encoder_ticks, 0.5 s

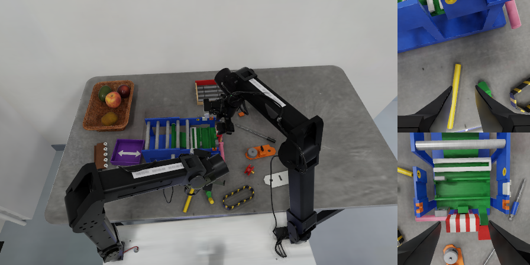R joints 25 116 113 -77 -14 -60, 370 -86 167, 3 25 -97, 100 -6 1, 63. L joints -68 97 71 -51 -20 -50, 190 10 100, 39 -4 -92, -26 -96 -7, 27. Camera -134 23 865, 57 -4 -82, -8 -100 -1
2335,3363,3337,1167,1885,1370,63,1276,3156,2855,1463,1822,1477,27

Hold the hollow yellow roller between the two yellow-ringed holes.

2330,3365,3376,1124,1884,1359,62,1293,3089,2754,1499,1899,1538,27
